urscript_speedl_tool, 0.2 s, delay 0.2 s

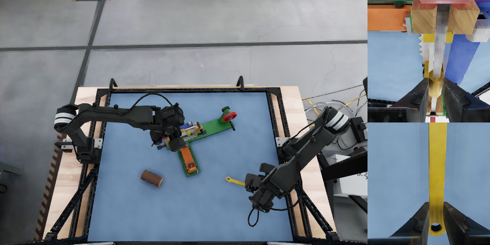R 313 973 134, 0 100 1, 33 -1 94, 13. L -27 878 366, 47 86 19, -35 -2 94, 13. Camera 1031, -1 91 42, 100 1 0

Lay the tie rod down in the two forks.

speedl(in_tool([0.014, 0.004, -0.005, 0.08, 0.01, 0.01]), a=5) # right
rq_move(255) # right
speedl(in_tool([-0.005, 0.001, -0.007, 0.02, 0.01, 0.02]), a=5) # left
rq_move(156) # left
